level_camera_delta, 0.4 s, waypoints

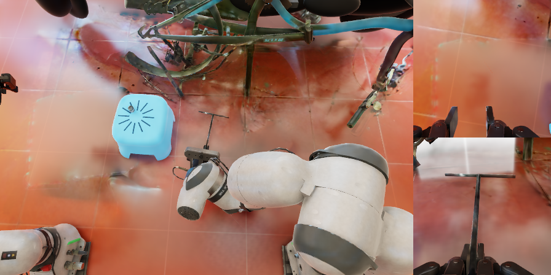R -10 970 289, 14 63 76, 98 0 -18, 12. L -658 700 415, -2 98 21, 99 0 12, 36. Camera 1034, -1 94 33, 100 1 0

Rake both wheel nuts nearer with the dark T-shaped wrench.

R505492502498501501488 L500500500500500500499
